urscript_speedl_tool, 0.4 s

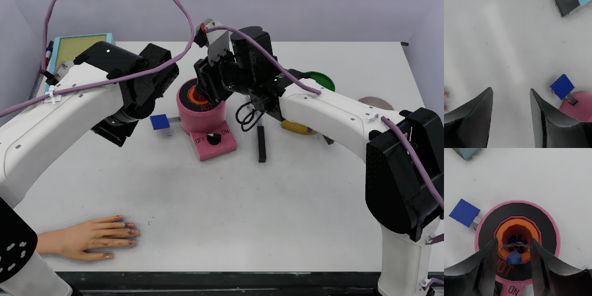R -40 566 503, -70 43 57, 63 1 78, 32. L -219 543 368, -62 70 35, 36 -14 92, 39. Camera 727, 0 86 51, 100 -1 0

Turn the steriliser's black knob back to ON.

speedl(in_tool([0.021, -0.005, -0.086, 0.00, -0.01, 0.00]), a=5) # right
rq_move(163) # right
speedl(in_tool([0.000, 0.000, 0.000, 0.00, 0.00, 0.00]), a=5) # left
rq_move(146) # left
